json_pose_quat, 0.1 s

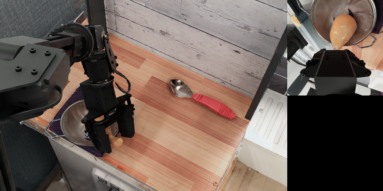R 217 22 69, -40 -46 -79, 92 -21 -34, 43. Camera 16 -152 621, 45 27 -85, 52 -86 0
{"arm": {"position": [0.217, 0.022, 0.069], "rotation": [0.042, 0.708, 0.627, -0.322], "gripper": 0.043}}

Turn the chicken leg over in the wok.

{"arm": {"position": [0.216, 0.022, 0.067], "rotation": [0.038, 0.712, 0.626, -0.317], "gripper": 0.044}}
